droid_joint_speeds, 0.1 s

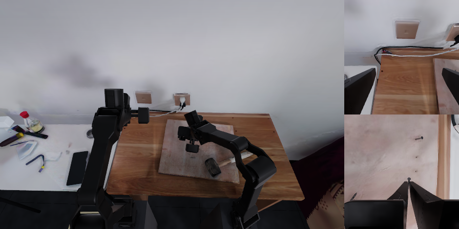R joints 29 104 63 -17 11 -58, 395 -49 52, 55 9 -83, 83 -13 54, 1. L joints 1 69 73 -45 1 0, 348 235 276, 76 0 -66, 0 -100 0, 86. Camera -118 47 838, 63 1 -77, 2 -100 0

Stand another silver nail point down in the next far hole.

[-0.09, -0.05, -0.55, 1.23, -0.22, 1.33, 1.00, 0.00, 0.00, 0.00, 0.00, 0.00, 0.00, 0.00]
